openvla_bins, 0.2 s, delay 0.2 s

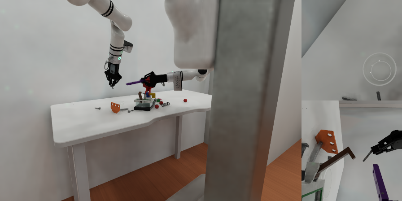R -43 -115 897, -99 9 12, -13 -94 -31, 16. L -206 -90 833, -26 71 65, 88 45 -14, 11. Camera 273, 0 -97 -24

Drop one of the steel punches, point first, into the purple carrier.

128 128 128 128 128 128 9 138 116 128 107 140 141 0
